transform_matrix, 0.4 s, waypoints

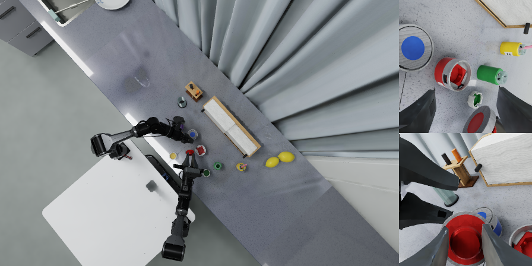R 317 -27 138, 72 66 -21, 53 -73 -44, 27. L 364 45 136, 34 -65 -68, 27 -62 74, 58. Camera 358 -55 1299, 6 7 -100, 75 -66 0
right matrix: 0.442 0.530 0.724 0.317 -0.205 -0.726 0.657 -0.027 0.873 -0.438 -0.212 0.138; gripper: 0.027
left matrix: 0.898 0.274 0.344 0.364 0.438 -0.620 -0.651 0.045 0.035 0.736 -0.677 0.136; gripper: 0.058

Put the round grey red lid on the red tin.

right matrix: 0.356 0.582 0.731 0.286 -0.427 -0.595 0.681 -0.064 0.831 -0.554 0.037 0.162; gripper: 0.000
left matrix: 0.895 0.399 0.202 0.318 0.384 -0.455 -0.803 0.011 -0.228 0.796 -0.561 0.147; gripper: 0.064
